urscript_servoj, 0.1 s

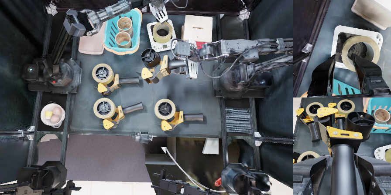R joints 2 -28 32 -3 44 5, -11 -113 262, 0 66 -75, 100 -1 0, 44. L joints 31 44 -42 -1 67 3, 314 -67 115, 16 -30 -94, -89 -46 -1, 36. Camera -280 -4 959, 18 0 -98, 3 -100 0
servoj([0.0347, -0.4945, 0.5555, -0.0531, 0.7641, 0.0896]) # right
rq_move(83) # right
servoj([0.5446, 0.7705, -0.7326, -0.0220, 1.1736, 0.0547]) # left
rq_move(115) # left

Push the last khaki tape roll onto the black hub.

rq_move(123) # right
servoj([0.5462, 0.7857, -0.6627, -0.0386, 1.1018, 0.0824]) # left
rq_move(110) # left
